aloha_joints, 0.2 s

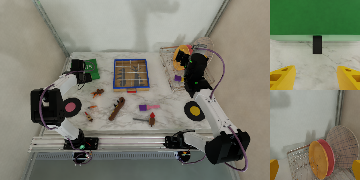R joints 10 68 59 1 25 6, 398 -322 362, 94 -31 -12, -31 -95 -5, 93. L joints 2 97 63 -24 -9 -12, 416 336 99, 53 15 -83, 27 -96 -1, 51. Camera -116 -2 854, 51 -2 -86, -1 -100 2
[0.036, 1.694, 1.108, -0.415, -0.153, -0.205, 0.55, 0.176, 1.183, 1.029, 0.019, 0.442, 0.112, 1.00]

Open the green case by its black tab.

[0.038, 1.700, 1.121, -0.400, -0.146, -0.196, 0.53, 0.176, 1.183, 1.029, 0.019, 0.442, 0.112, 1.00]
